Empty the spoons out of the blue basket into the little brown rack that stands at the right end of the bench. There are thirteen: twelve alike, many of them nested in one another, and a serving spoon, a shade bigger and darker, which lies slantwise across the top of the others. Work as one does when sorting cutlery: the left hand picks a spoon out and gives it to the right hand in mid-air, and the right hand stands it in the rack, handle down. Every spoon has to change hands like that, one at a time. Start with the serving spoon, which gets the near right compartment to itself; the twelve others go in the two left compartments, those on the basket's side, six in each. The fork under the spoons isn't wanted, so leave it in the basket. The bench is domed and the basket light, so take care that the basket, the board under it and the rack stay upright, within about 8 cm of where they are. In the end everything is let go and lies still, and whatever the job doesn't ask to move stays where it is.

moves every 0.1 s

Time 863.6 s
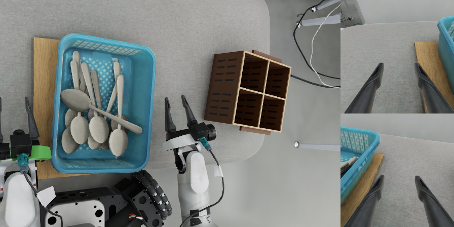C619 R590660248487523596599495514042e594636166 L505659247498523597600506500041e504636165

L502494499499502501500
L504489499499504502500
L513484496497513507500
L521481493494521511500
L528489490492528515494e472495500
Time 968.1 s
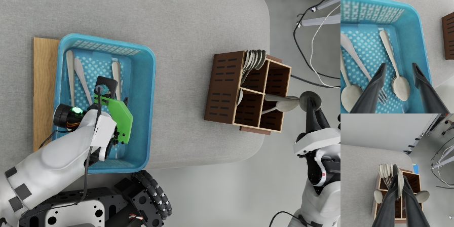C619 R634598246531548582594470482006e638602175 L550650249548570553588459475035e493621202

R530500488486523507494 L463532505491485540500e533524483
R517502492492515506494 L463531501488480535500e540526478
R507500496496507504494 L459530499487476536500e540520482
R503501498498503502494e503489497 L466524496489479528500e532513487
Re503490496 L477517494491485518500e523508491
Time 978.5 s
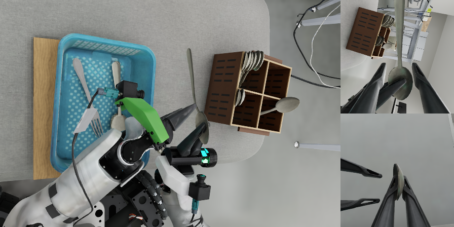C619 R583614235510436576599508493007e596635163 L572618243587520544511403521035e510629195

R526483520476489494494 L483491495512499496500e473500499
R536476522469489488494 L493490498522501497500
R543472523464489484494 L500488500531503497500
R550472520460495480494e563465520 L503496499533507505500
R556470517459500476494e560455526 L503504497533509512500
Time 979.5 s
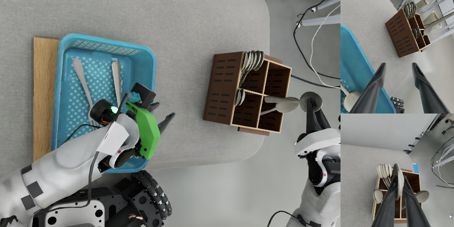C619 R634598246531548582594470482007e638603175 L568634243581544539559436451035e497621203

R529500489486523507494 L481555506491485541500
R516501492491514506494 L479551504489480536500
R507500496496506503494e504485497 L478547503488476532500e547534467
R502501498499502501494e503488496 L481541499487476524500e548531463
L481538496487476521500e544521468
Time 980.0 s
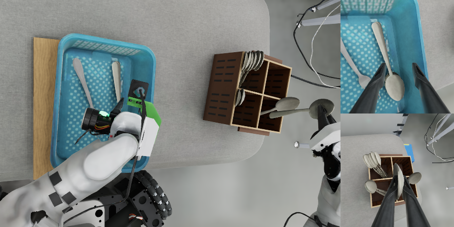C619 R640599243541559569591474468007e640595176 L559653246534580549594472480035e508626199

L486528494489482514500e531513477
L494515493493491506500e517506486
L501504497
hold
hold
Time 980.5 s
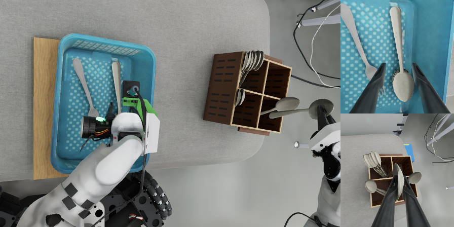C619 R640599242541559569591474468007e640595176 L557659245521587545598480493035e516629193

hold
hold
R500503500 L502504499498500499481
R499505501499500499494 L502509499496500500481
R496519501497500497494 L504519498492499500490
R494530502496499494494 L507525498488499500500
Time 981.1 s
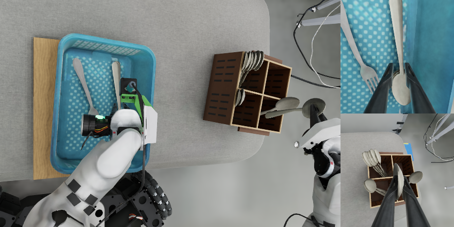C619 R639604243543560568590470469007e639597176 L558665244521590537598479496017e518628194

R492544502494502492494 L506521498491500500500
R490551502493506491494 L505514500497500500500
R490551502495510489494 L503510500
R490551503497514489494 L501507501
R491545503498514492494e464556510 L501503500500500500484
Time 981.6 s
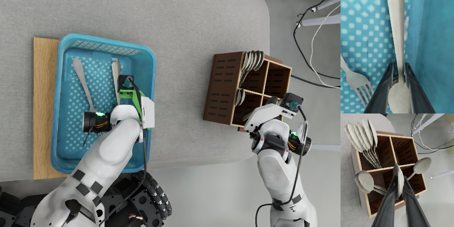C619 R636627244563555555578452460007e634610181 L560672244521592532598479497017e521625197

R491536502499512494494e452556504 L500500500500500500484
R494526499498507498494e467532499 L500500500500500500494
R497517500 L500500500500500500494
R500509500 L500500500500500500494
R500504499
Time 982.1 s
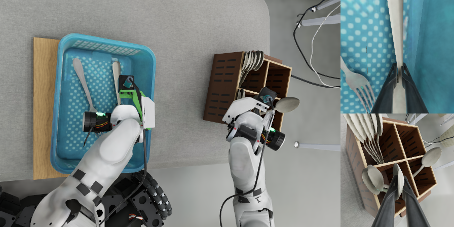C619 R634639245571552547570447453007e620625181 L560672244521592532598479497007e521625197

R500502499500501500514e486510498 L500495500500500499494
R500501500500501500514e483512498 L500490500500500498494
R499502499500501501510 L499482500500500495494
R499499499 L499474500501500493494
R492492494 L499480500501500495494
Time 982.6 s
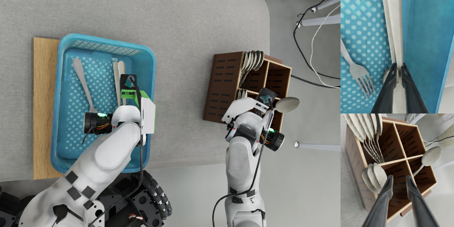C619 R633638244571552547570447452019e615628181 L560663244529590532596471497007e517627197

R485486490e481511496 L499487500500500497494
R483484489e459520496 L499494500
R483486488 L499498501
R489492492
R496498496e478505500
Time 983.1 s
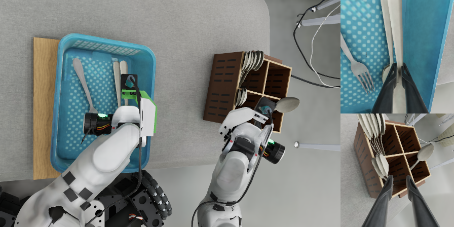C619 R626631240571551548570447452019e602634180 L560660243530590532595469496007e516627197

R500500498e485503500 Le504502496
R500501498 Le504502496
L502500499
R501501499
R501501499
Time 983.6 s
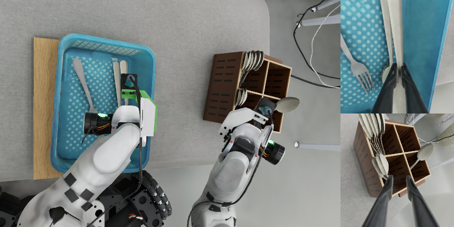C619 R626631239571552547570447452019e599634180 L560660244531590532595469497007e516627196

hold
hold
hold
hold
L501498500500499498494
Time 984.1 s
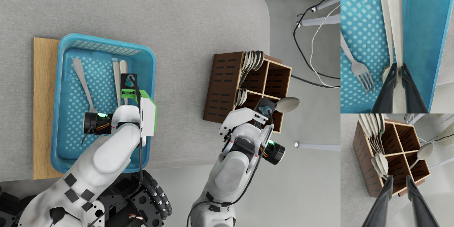C619 R626631239571552547570447452019e599635180 L560660244531590532595469497007e517627196

L502496500500499496494
L508485501500498485494
Re485502500 L512475502500497475494
R494500503503492499511e485503494 L515467502499495467494
R487501507506486498511 L518460503499494461494
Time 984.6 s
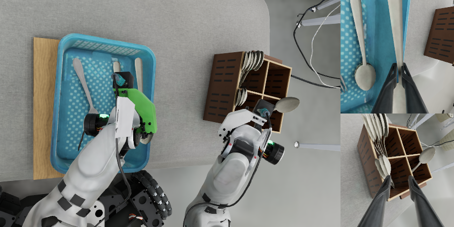C619 R624631241568549554573448456027e596635178 L566648244563570534573432503007e517629192

R476501510511475497506 L519458503499494459494
R465501513516465497500 L519457502499494459494
R458502508519462500500 L518457503499494460494
R452501503520461503500 L517459503499494461494
R452499496522464508500 L514468502499496469494
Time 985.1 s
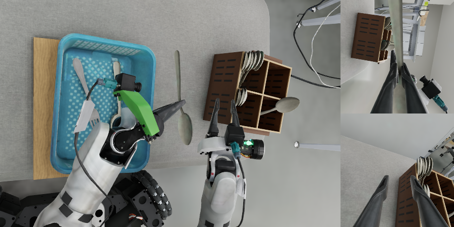C619 R602631246515520597591459494030e601635163 L576625246590509542506401510007e519630189

R453498492524466513500 L511475501499497476494
R458494487526473518500 L506485501500498486494
R464491482526479522500 L503495500500500495494
R473491479527488523500 L501498500
R480490478527497524500 Le489499507
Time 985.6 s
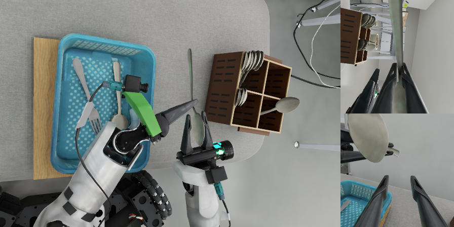C619 R583626237480467592598489517030e598634156 L578620246589493544487401511007e519630190

R487491476527507522500 Le487499509
R492492474526514519500e476501499
R494494477520516511500e484501501
R496495481516515505500
R497497489510509503500 Le488497509
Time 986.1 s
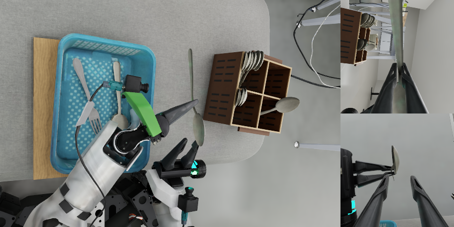C619 R580624226510433574599508493030e589634156 L578620246590493544487401511007e517630191

R498498496504504501500 Le486497510
R499497498503502500500e505501503
R499498499e507501503
R499498500
R500498499
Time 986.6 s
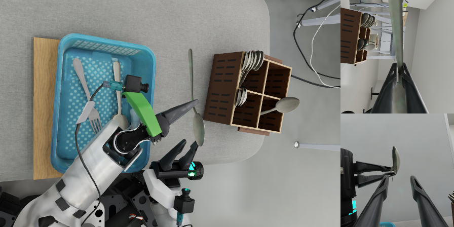C619 R579623225512431572599508491030e589634156 L578620246590493544487401510007e514629193

R500497499
hold
hold
hold
hold
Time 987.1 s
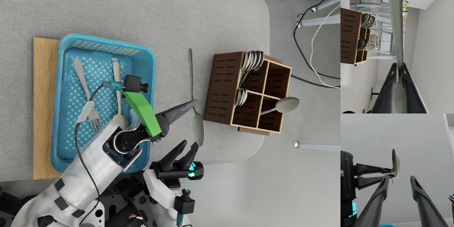C619 R579623225512431571599508491030e589635157 L578620246590493544487401510007e514629194

R500496504500500499500
R501491509500499498500
R502484516501500496500
R502479522501500494500e515504519
R502484515501500497500e514502515
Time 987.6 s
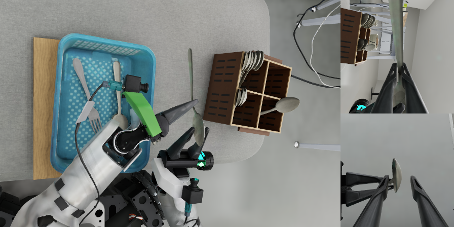C619 R580616232508430571600503491030e592636161 L578620246590493544487401510007e513629194

R501491507
R500497503500500500470
R500499501500500500470
R500500500500500500484
R500500500500500500493
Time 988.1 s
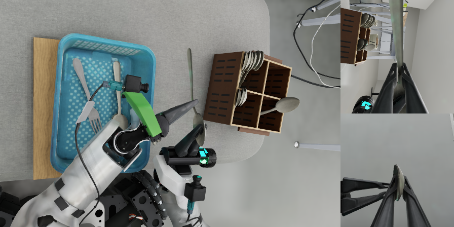C619 R580615233508430571600502492008e594636163 L578620246590493544487401510007e513629194

R500500500500500500493
R501500500500500500493
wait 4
L500500500500500500529
L500500500500500500529
L500500500500500500520
hold
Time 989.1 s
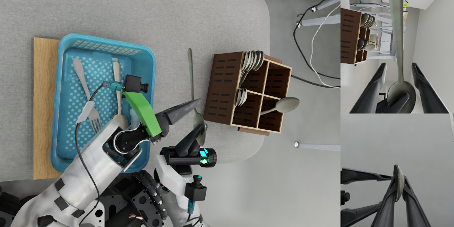C619 R580615233508430571600503492008e594636163 L578620246590493544487401510035e513629194

hold
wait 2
L499500499
hold
R502499502497499499493 L486501493
R505497504495498499493 L474502487e471507490
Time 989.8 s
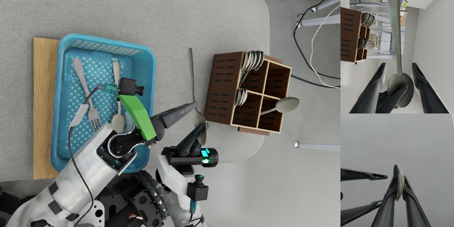C619 R581615234507431572600502492008e594636163 L576619245590493544487401510035e511630193

R516490512485495497493 L477501488504501504500e471503494
R527483520475492494493 L484498490508502507500
R537476522467492489493 L494494493516504512500
R544473522462492485493 L502492496523506518500
R552472519459497482493e561467521 L504495497526509522500
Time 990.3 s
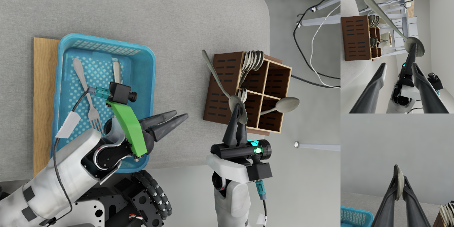C619 R598607244492478597599489506008e615628165 L569618241593502536509402482035e500628195

R558470516458503478493e559456528 L503502496526510525500
R564473510459512480493e551451528 L501515498521509530500
R569475504461521482493e543447526 L499526499516508534500
R566482496467529490493e531451520 L493540503509503538500
R558489491474533498493e521456512 L488550506504497540500
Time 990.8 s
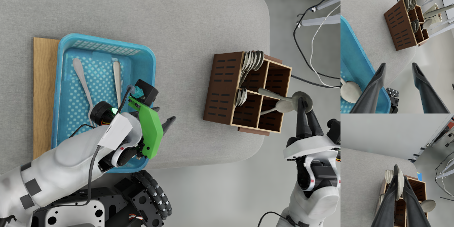C619 R629598246525542587594468488007e636608175 L568632241581550531559434453035e497620204

R539498490481526505493 L482557508498486540500
R526503488486521509493 L478560508494478539500
R514503492492513507493 L480551505494477530500
R505501497496506504493e504485497 L478551503492470526500e553536458
R502501498498502502493e504486495 L481542500492474520500e544525465
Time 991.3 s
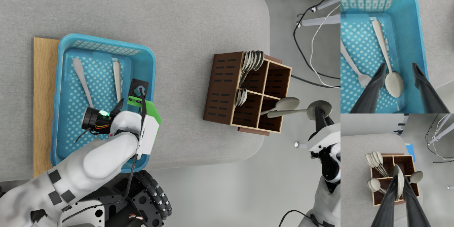C619 R639599242541560569591474468007e639597176 L559654246535581547594472479035e508626200

R502501499 L485532496492479514500e533515474
L493518494494489506500e518507486
L501505496497498500500
hold
hold
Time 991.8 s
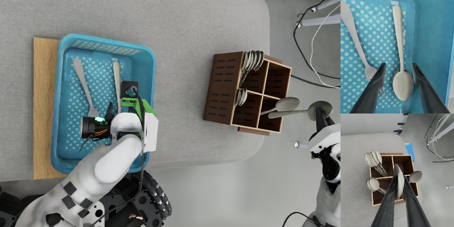C619 R639599242541560569591474468007e640596176 L556660245521587545598480494035e515629194

hold
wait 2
R499503500 L501504500498500500481
R499506500 L503508500496500500481
R497519501498500497493 L506518499492500500490
R495531501496499495493 L508526498489500500500
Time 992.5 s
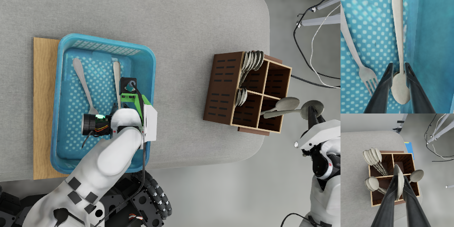C619 R639605242543560567590471469007e639599176 L558666244520590537598479496017e518627195

R493544501495502493493 L506521499492499500500
R493552502495506492493 L504514500496499500500
R493551502496511491493 L502510500
R494549503498516490493 L501507500
R492541503499514493493e469547511 L501504500500501500484
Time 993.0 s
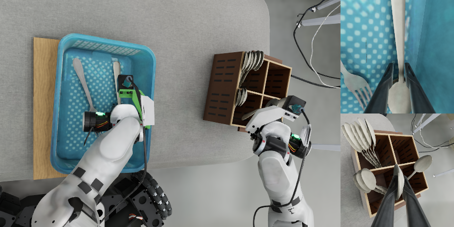C619 R637630243564555553577454455007e633612179 L560673244520592532598479498012e521624198

R493532502499510495493e473534506 L501501500500501500484
R496521501500505498493 L500500500500500500494
R498513500 L500500500500500500494
R499506500 L500500500500500500494
R499502500e488512497
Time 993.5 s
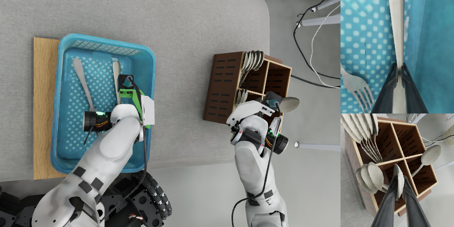C619 R635638243569553549572451450007e625621181 L560673244521593532598479498007e521624198

R500500500500500500514e486514496 L500495500501500499494
R500502499500500501514 L500489500501500497494
R499499499500500500510 L499482500500500495494
R497498498 L499475500500500494494
R490489494e483514496 L499480500500500495494
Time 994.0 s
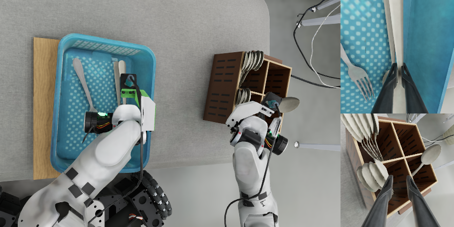C619 R634637242569553549572451451020e621625180 L561664244528590532596471497007e517626198

R484483489e453531494 L499487500501500497494
R484485487 L499494500
R486488487500501503500
R493493492e465510501
R498499496e477505501
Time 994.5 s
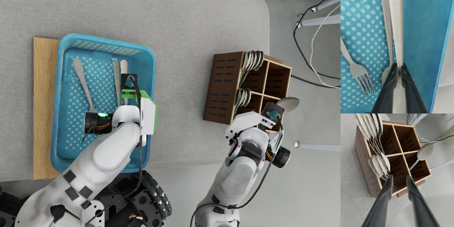C619 R627630238569553550573452451020e602634179 L560662244530590533595469497007e516626198

R500500498
R501500498
R502501498
R502501498
R502501498
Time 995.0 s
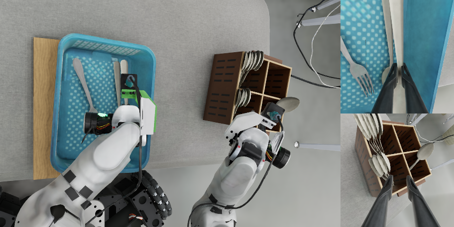C619 R627630238569553549573452451020e599635179 L560662244530590533595469497007e516626197

R502501498
hold
hold
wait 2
L501498501499499498494
L502496501499499495494
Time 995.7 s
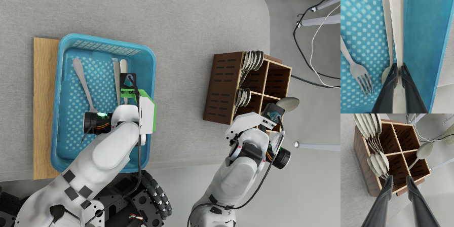C619 R628630238569554549572452451020e599635178 L560661244531589533595467498007e516627197

Re488501501 L508484500499498485494
R499500500e486502501 L512475501499497476494
R496499497507498500511 L515466502499496467494
R496498494513495499511 L518460502499495461494
R490499488521490500505 L519457502498494459494
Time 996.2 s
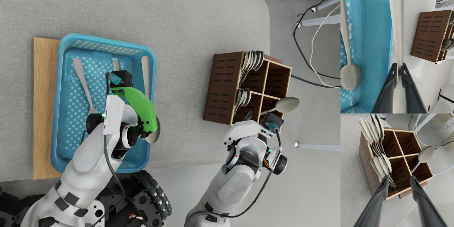C619 R625629236565544561576460449030e596635172 L568644245572560534562422506007e516629192

R486497483529486500500 L519456502498494458494
R480498480533485500500 L519456502498495459494
R475498480535484500500e504484444 L517457502498495460494
R465496482538483500500e504483456 L514466502499496468494
R456496483541482499500e498487471 L511474501499497476494
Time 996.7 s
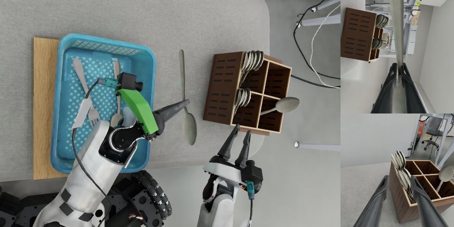C619 R613626230543498590589488457030e595632149 L577623246591502542496401512007e519630190

R444494485545480499500e491495488 L507484500500498486494
R433493486549479500500e488503504 L504494499500500494494
R427493487549479501500 L502498500e493499506
R424491489548479501500e483513531 Le490499507
R440492492536484502500e489512530
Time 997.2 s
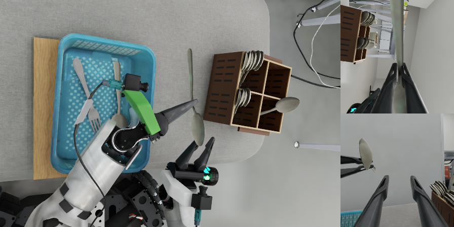C619 R589625226519446582598505480030e592633151 L578620246590493542487402513007e517630191

R460494496524490501500e493508525
R485496500509496501500
R497496500503499501500 Le494499504
R499497500 Le494499504
R499497500
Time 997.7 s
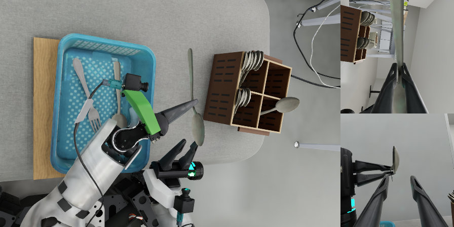C619 R579624226512432572599507490030e591635157 L578620246590493542487402512007e516630192

R499496500
R499496500503500501500
R499498500
hold
hold
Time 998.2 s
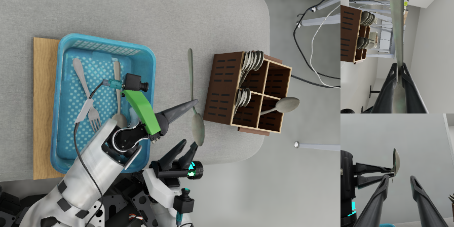C619 R579623226513431571599508491030e591635158 L578620246590493542487402512007e516629192

hold
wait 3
R501495504
R501491509500500501500
R502485516500501502500
R503479521
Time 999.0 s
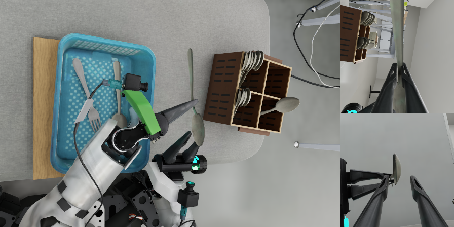C619 R580618231514431571599510490030e591635160 L578620246590493542487402512007e516629192

R502484515
R502492507
R501497503500501500470e506501505
R500499501500501500470e506500503
R500500500500499500485
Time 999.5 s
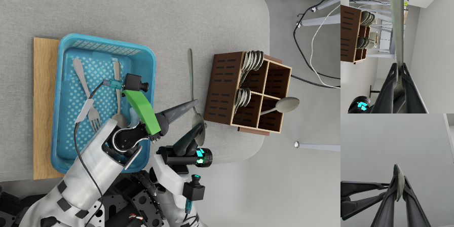C619 R580615234515431571599510490008e592636164 L578620246590493542487402512007e516629192

R501500500500500500493
R501500500500500501493
R500500500500500501493
hold
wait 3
L500500500500500500529
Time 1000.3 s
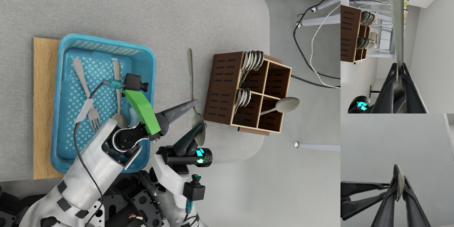C619 R580615234515431571599511490007e592636164 L578620246590493542487402512011e516629192

L500500500500500500529
L500500500500500500520
hold
hold
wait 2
L499500499
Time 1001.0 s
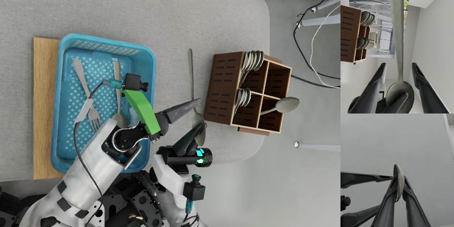C619 R580615234515431571599511490007e592636164 L578620246590493542487402512035e516629192

L498500499
R503498502498499499493 L486501493
R505497504495498499493 L475502487e471507491
R516490511485493496493 L479508488503501506500e470504495
R526483518476489493493 L488512490507502511500
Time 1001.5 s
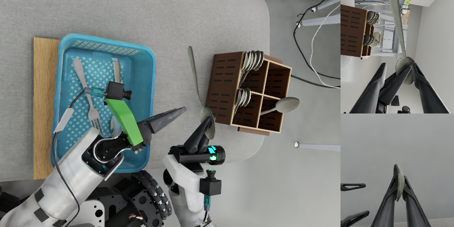C619 R585612238507445583600506496007e600634163 L570621242591496541492401509035e507631191

R536477520470488488493 L501519493512504518500
R542473521464488484493 L511526495517506525500
R549472518462494480493 L512532497518508531500
R554472515460499476493e558456524 L509538497517509535500
R560475509461509478493e548453524 L500542500512507538500
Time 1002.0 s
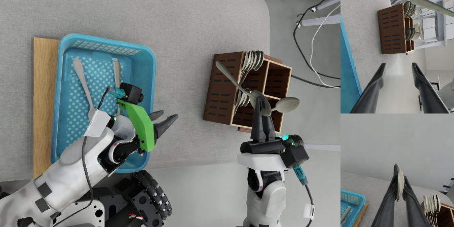C619 R608603247493506600598483508007e626621169 L574639240587536534544413478035e504627197

R565477504464518479493e540449522 L493544503508505540500
R564483497468526487493e529453517 L482542507505499542500
R556489492476531495493 L474539510502493542500
R540497489482527503493 L471529510500489536500
R528501488486523507493 L471519509500486530500
